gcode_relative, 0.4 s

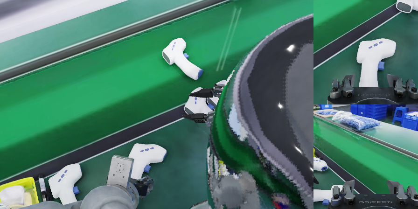R 415 -124 164, 54 72 -44, 80 -60 0, 61. L 337 44 49, 52 -30 -80, -53 -85 -2, 61. Camera -45 121 971, 51 -18 -84, -33 -94 0

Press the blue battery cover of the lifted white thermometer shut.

T1 G91 G1 X-0.7 Y-0.7 Z0.1 A0.0 B0.0 C0.0 S61.9
T2 G91 G1 X-2.8 Y1.2 Z19.4 A0.0 B0.0 C0.0 S62.0
